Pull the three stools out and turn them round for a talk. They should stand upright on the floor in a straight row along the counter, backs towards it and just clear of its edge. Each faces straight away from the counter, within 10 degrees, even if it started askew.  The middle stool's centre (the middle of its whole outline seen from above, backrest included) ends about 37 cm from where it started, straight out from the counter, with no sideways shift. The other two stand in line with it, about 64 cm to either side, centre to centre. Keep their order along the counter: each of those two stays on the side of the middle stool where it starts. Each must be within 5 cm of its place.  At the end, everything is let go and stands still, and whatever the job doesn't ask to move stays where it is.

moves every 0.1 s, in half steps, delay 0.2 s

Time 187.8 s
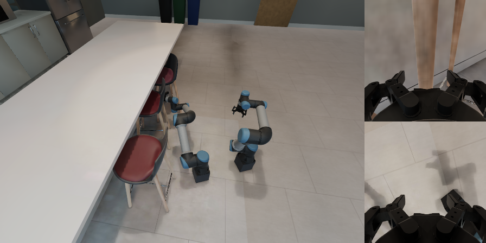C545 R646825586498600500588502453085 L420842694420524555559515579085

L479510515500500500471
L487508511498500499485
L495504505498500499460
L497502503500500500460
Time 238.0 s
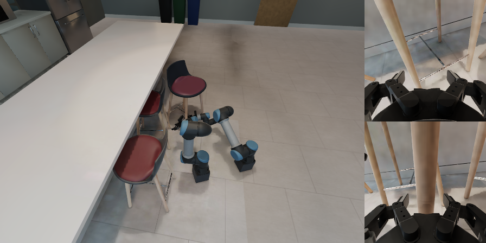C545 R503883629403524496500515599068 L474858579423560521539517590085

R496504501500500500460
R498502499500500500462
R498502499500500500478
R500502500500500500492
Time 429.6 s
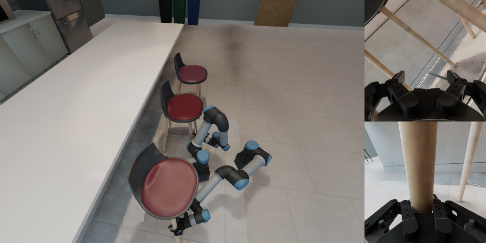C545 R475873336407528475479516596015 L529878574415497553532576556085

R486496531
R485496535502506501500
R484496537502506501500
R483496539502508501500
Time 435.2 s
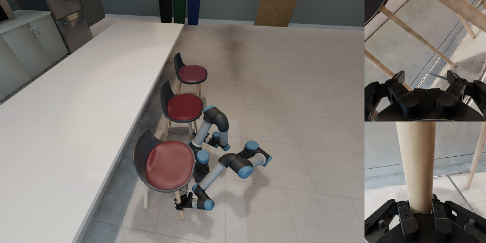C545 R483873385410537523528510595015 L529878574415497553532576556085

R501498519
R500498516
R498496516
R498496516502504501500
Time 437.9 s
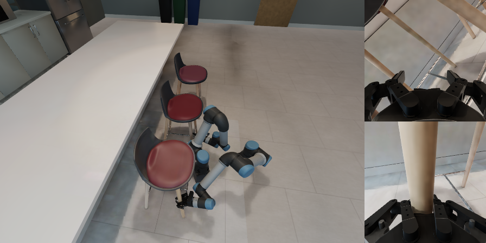C545 R485872388411538526531509595015 L529878574415497553532576556085

R500500500500500500538
R500500500500500500525
R500500500500500500513
hold
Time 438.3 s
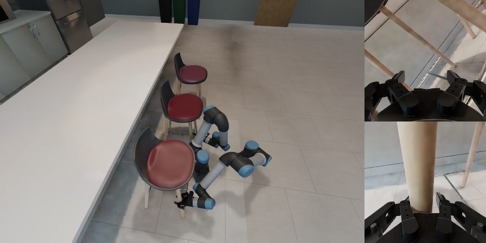C545 R485872388411538526531509594048 L529878574415497553532576556085

hold
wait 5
R511496497500500500530
R522490493500500500530
R545478487500500500528
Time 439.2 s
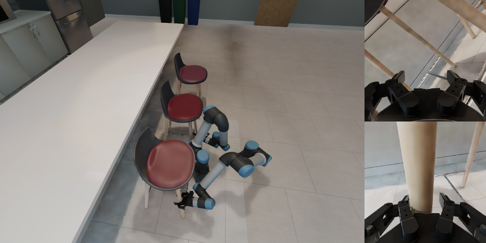C545 R485872389411538526532509594056 L529878574415497553532576556085

R561472481500500500515
R581464474
R591460470
R586460473
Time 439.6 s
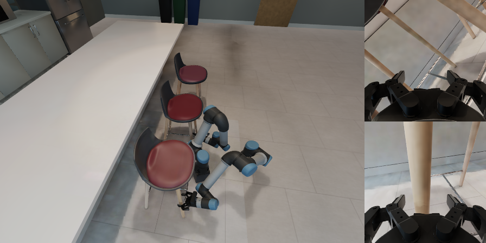C545 R493869386411538526532509594085 L529878574415497553532576556085

R575466476
R552476483
R541482486
R520490493
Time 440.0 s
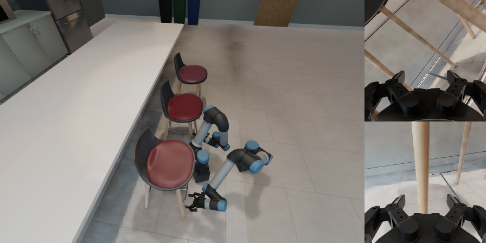C545 R507863382411538526532509594085 L529878574415497553532576556085

R512496495
R503498497
hold
hold
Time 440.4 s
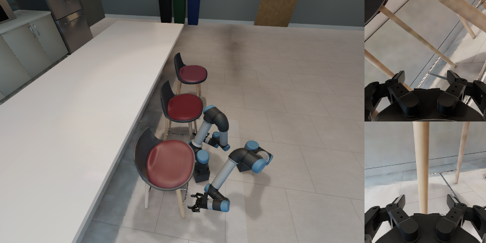C545 R511861381411538526532509594085 L529878574415497553532576556085

hold
hold
hold
hold
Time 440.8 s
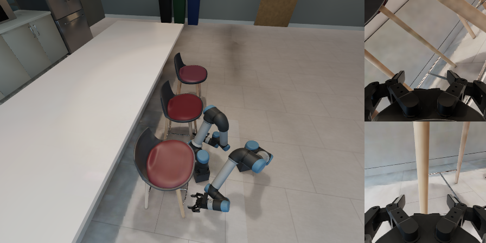C545 R511861381411538526532509594085 L529878574415497553532576556085

hold
hold
hold
hold
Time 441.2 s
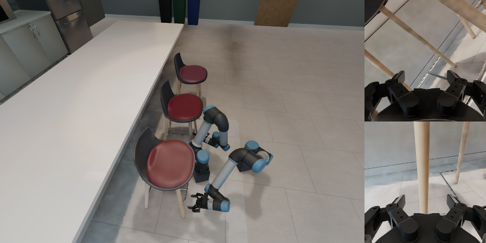C545 R511861381411538526532509594085 L529878574415497553532576556085

hold
hold
hold
hold
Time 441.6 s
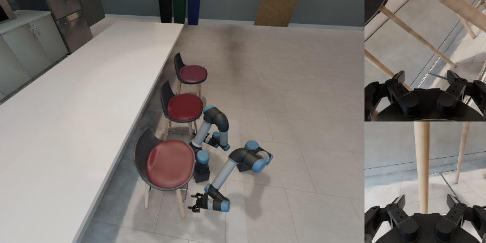C545 R511861381411538526532509594085 L529878574415497553532576556085

done
